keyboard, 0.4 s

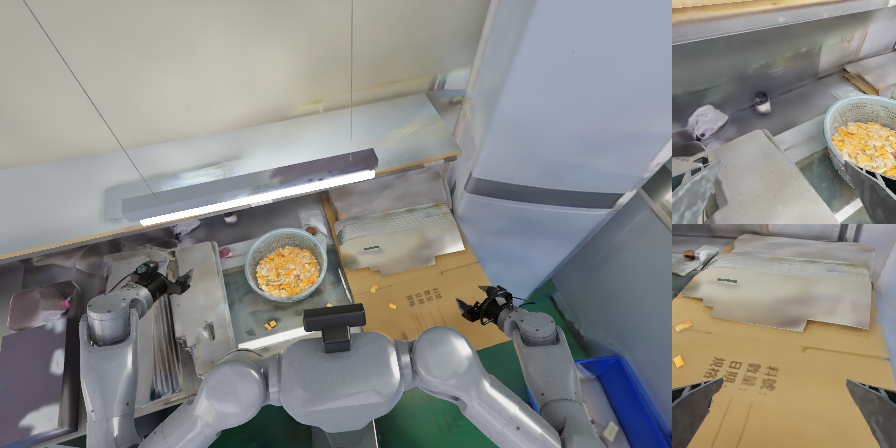R 364 1124 469, -37 60 71, 89 3 45, 82. L -454 982 492, 21 57 79, 97 1 -26, 83. Camera 1273, -2 84 54, 100 3 0

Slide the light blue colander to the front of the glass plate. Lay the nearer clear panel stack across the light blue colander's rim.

R> a7 f4 w16 e1 L> d5 f9 i1 q1 x5
